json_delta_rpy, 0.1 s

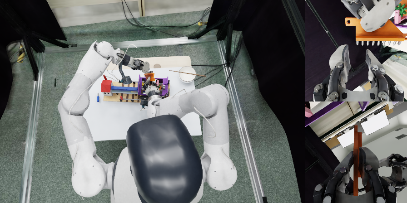R 497 7 228, 92 16 -35, 3 88 48, 8. L 526 18 301, -18 -83 -52, 36 44 -82, 31. Camera 9 16 1235, 33 -2 -94, -5 -100 0

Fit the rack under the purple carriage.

{"right": {"position": {"x": 0.5, "y": 0.6, "z": 2.2}, "rotation": {"roll": 0.1, "pitch": -0.3, "yaw": 0.0}, "grip": 0.00}, "left": {"position": {"x": -0.3, "y": -0.7, "z": -0.6}}}
